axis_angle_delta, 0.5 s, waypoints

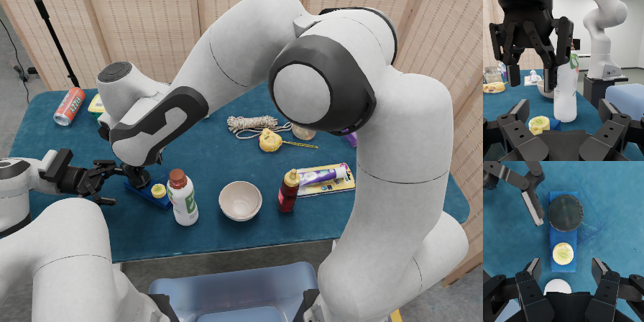R 359 224 130, 3 0 -100, 84 -54 2, 62. L 316 298 114, -17 -98 -2, -98 17 0, 85. Camera -200 0 871, 62 -3 -79, -4 -100 0

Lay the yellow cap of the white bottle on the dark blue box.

right position: -0.9 -0.9 1.1; rotation: -0.28 0.80 0.53 2.4; gripper: 6.2
left position: 0.0 0.0 0.0; rotation: -0.46 -0.74 -0.49 0.4
